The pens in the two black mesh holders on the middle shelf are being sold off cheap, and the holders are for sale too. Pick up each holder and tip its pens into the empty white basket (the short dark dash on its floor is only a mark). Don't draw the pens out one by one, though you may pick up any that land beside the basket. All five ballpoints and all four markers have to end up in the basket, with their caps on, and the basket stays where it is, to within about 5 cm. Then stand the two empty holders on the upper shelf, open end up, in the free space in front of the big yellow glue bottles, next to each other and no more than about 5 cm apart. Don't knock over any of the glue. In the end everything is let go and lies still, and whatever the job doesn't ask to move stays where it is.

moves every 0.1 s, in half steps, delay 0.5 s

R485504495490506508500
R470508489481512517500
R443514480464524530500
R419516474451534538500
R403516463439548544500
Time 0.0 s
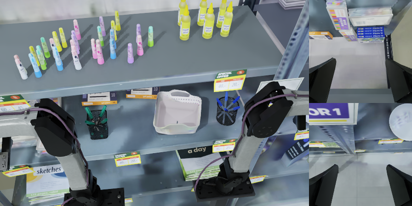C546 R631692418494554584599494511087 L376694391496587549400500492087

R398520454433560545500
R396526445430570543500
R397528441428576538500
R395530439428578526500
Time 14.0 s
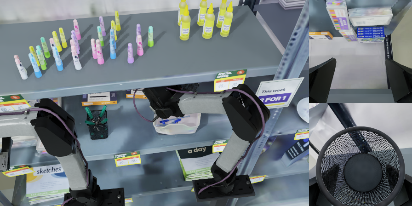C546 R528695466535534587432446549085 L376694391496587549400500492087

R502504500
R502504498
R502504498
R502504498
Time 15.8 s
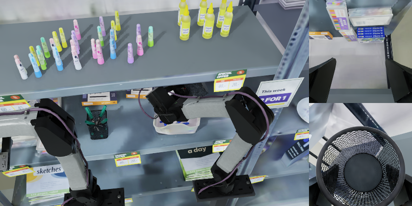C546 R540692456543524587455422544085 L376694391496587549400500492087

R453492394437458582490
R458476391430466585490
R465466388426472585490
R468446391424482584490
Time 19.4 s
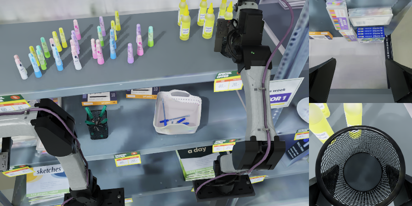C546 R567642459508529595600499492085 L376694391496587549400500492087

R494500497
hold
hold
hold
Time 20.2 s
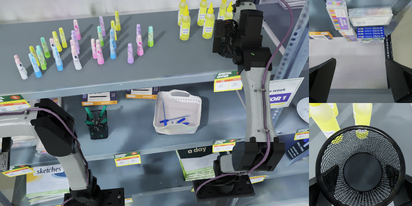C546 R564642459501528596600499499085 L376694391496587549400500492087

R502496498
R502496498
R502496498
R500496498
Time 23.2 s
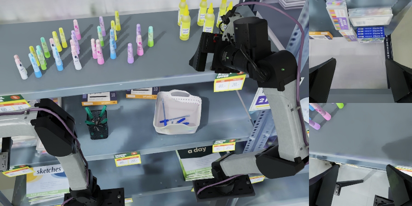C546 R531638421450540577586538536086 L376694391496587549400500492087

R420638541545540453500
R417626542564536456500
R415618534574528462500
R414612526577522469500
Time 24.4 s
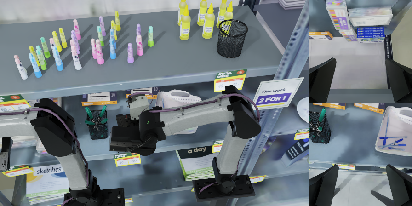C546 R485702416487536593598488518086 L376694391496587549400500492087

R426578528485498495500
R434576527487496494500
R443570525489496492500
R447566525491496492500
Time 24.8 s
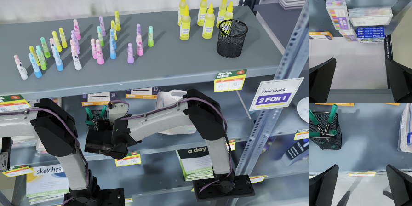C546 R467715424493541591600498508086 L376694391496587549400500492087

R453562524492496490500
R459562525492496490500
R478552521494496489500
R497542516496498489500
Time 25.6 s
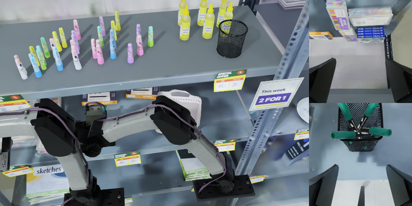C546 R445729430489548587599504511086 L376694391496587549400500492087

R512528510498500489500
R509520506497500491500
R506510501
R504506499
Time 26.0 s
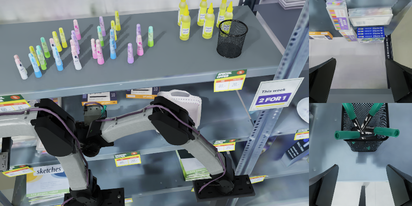C546 R444729430488549587599503512086 L376694391496587549400500492087

R504502499
hold
hold
hold
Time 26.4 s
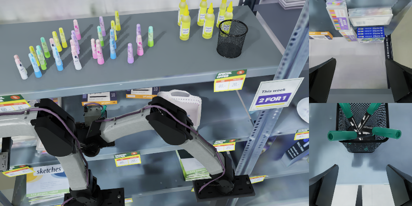C546 R446733431490550586599499511086 L376694391496587549400500492087

hold
R501510504504500499500
R500520510510500500500
R498532522518500501500
R498542536526502503500
R495534550530502503500
R491516561531504507500
R487496565531504509500
R485486562529504511500
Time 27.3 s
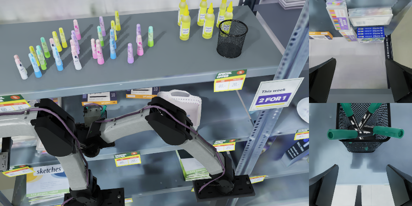C546 R445735432490549587599498513086 L376694391496587549400500492087

R488486555525504508500
R491488551523504506500
R494490546519504505500
R495492542517504505500
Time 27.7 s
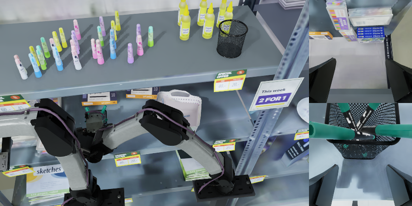C546 R445742438490540591599496513086 L376694391496587549400500492087

R499492528513504504500
R501492516511504504500
R505494509510504504500
R505496505508504503500
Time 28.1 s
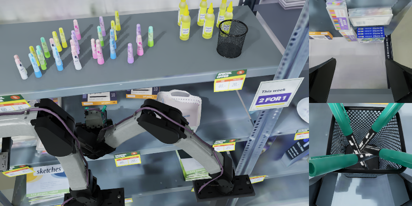C546 R443741446489532594599497513086 L376694391496587549400500492087

R508500503506504503500
R508500503506504503500
R506500503504504503500
hold
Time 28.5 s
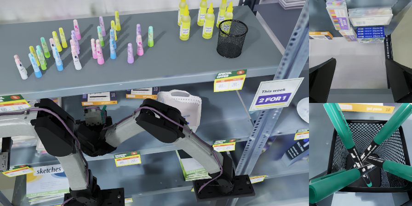C546 R442740449489528595599497513086 L376694391496587549400500492087

hold
hold
hold
hold
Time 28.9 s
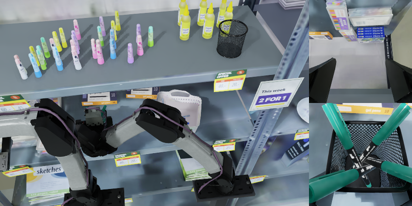C546 R443740449489527596599497512086 L376694391496587549400500492087

hold
R500502500500500502460
R500502500500500500460
R498502500500498500460
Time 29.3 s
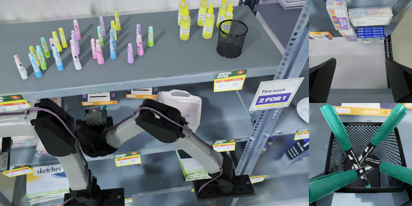C546 R443740449490526596599498511086 L376694391496587549400500492087

R500502500500500500460
R500502500500500500460
R511480504
R523460508498502500490
R550424517496506497490
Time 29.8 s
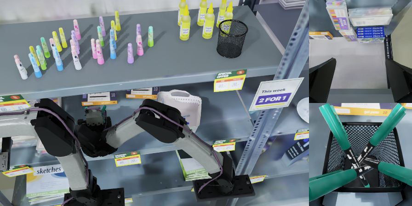C546 R443740450490526596599498511074 L376694391496587549400500492087

R571388525494510497490
R596358533494512501490
R606340535497514508490
R626358532499516506490
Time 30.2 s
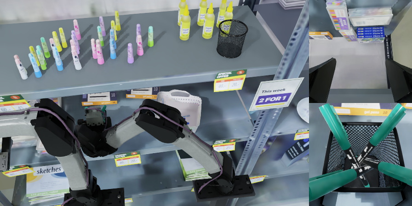C546 R444740450490525596599498510073 L376694391496587549400500492087

R639388530502520502490
R652422525505524495490
R658440524510528488490
R663442518517534493490
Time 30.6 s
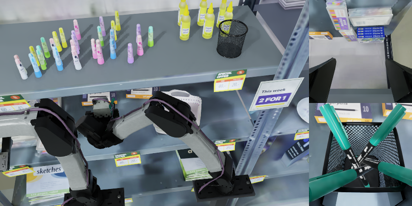C546 R457727455498528596600495504073 L376694391496587549400500492087

R665436519522540500490
R662434516525540519490
R658436515525540533490
R656446503515528521490
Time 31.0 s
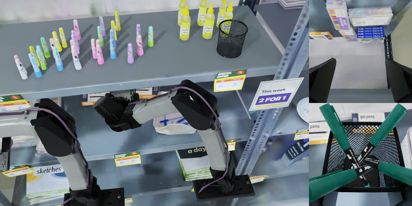C546 R480717460510527596599493492073 L376694391496587549400500492087

R649454494503518507490
R633462483489504480490
R614466477477492459490
R587470477469484448490
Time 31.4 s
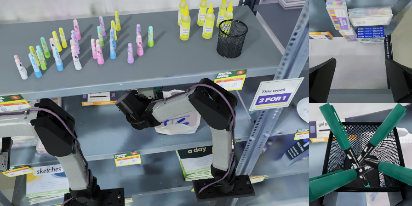C546 R508716462529522593596490473073 L376694391496587549400500492087

R575472477466480441490
R556474479469482446490
R544480481472482450490
R525482486480486466490
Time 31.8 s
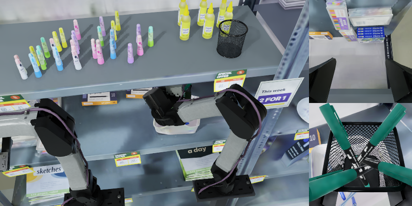C546 R533712460540523589592484463073 L376694391496587549400500492087

R514486490487490480490
R507484493493492491490
R505484495496494497490
R503484494
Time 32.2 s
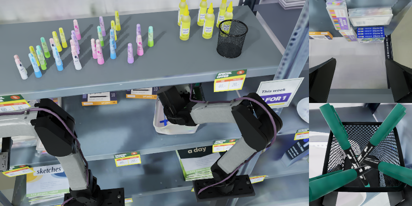C546 R542709458541525588586457472073 L376694391496587549400500492087

R503484494
R503486496
R500492498
hold
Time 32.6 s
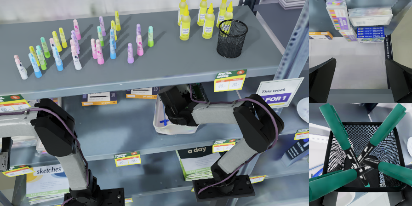C546 R544709457541526588582448477073 L376694391496587549400500492087

hold
hold
R500496502
R500496502
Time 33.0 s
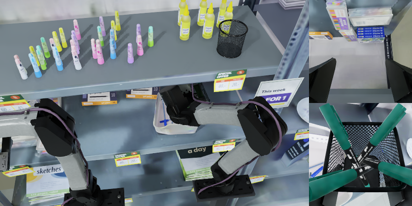C546 R544707457539526588583448479073 L376694391496587549400500492087

R500496502
R498496502
R498496502
R498496502
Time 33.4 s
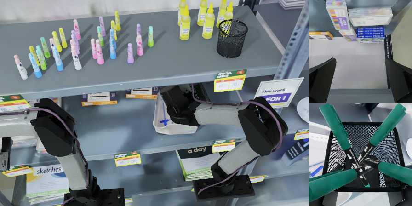C546 R544708456539527588582447480073 L376694391496587549400500492087

R498496502
R508494499496498489490
R517494495490494478490
R528494491477488459490
R537498488465482445490
R535510488453476431490
R530518489445470421490
R519524493439464418490
R513524498438460416490
R500526510435456418490
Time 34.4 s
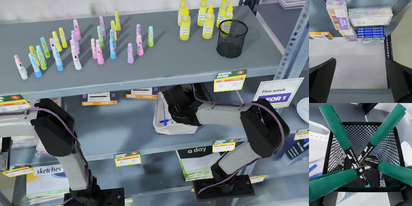C546 R547705456539527588575436486073 L376694391496587549400500492087

R488526520435454420490
R470516533439450420490
R456502541444446425490
R451492538454448425490
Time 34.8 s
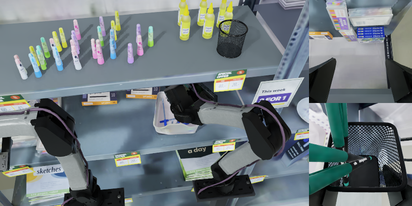C546 R550706456538535586548413514073 L376694391496587549400500492087

R449486534460452424490
R447476523470456426490
R442466516478460427490
R442452508490466431490
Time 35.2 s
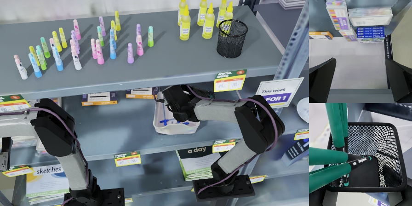C546 R547709460535546582507412546073 L376694391496587549400500492087

R447444503498474431490
R456448498501482435490
R462452497502486441490
R478468498501494458490
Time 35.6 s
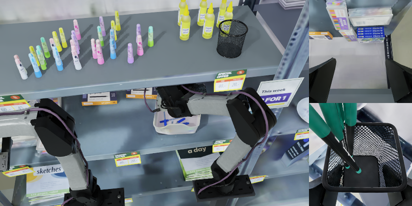C546 R539706465531548582469424557073 L376694391496587549400500492087

R488482498501498472490
R494494499501500480490
R494498499501500484490
R492502499500500488490
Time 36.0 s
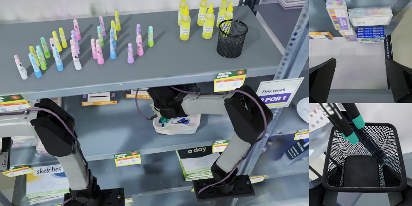C546 R530698465532540586442436551073 L376694391496587549400500492087

R492502497500502490490
R492502499501502494490
R496498499
hold
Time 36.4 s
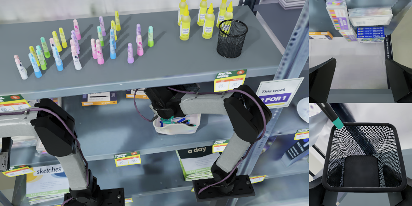C546 R530696465534537587436441549073 L376694391496587549400500492087

hold
hold
hold
hold
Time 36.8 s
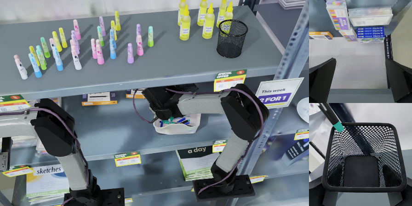C546 R529697465535535587434444550073 L376694391496587549400500492087

hold
R512502490507508509490
R525500482515514519490
R553494463529526531490
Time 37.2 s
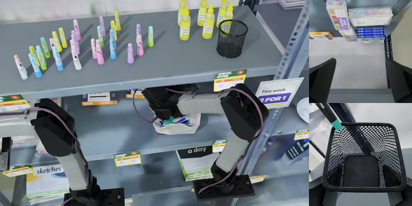C546 R529696465536534587434444550073 L376694391496587549400500492087

R578490447539536541490
R588488416536530551490
R583484395529518556490
R544492386505492564490
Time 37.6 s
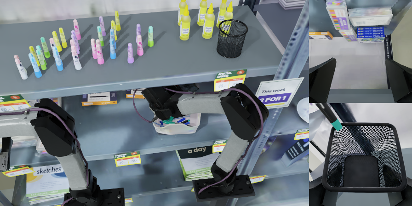C546 R530696464537534587437440550073 L376694391496587549400500492087

R509506388482472568490
R476518392459458570490
R455518395445450574490
R446502393438452578490
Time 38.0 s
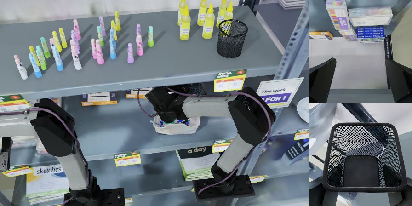C546 R539692455540528587460420544073 L376694391496587549400500492087

R444492389434452578490
R443476386431458579490
R441464384429460579490
R440444388431468581490
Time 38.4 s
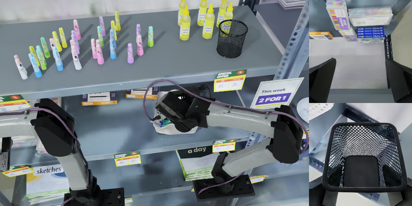C546 R536687439508543590484412544073 L376694391496587549400500492087

R440426390432474586490
R442406405434484588490
R443388417437494593490
R446374440441504591490
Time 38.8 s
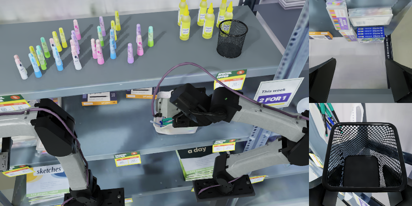C546 R528679425467559573508424565073 L376694391496587549400500492087

R448364460444512590490
R458360499454528587490
R465354526464538587490
R488370567481552576490
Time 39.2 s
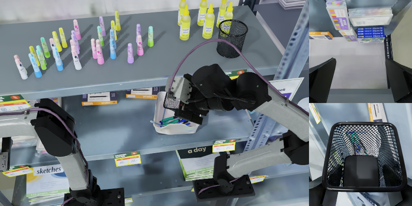C546 R522663413435554554530453583073 L376694391496587549400500492087

R507382597495562566490
R530416621508566546490
R538438631517562531490
R538464629522548516490
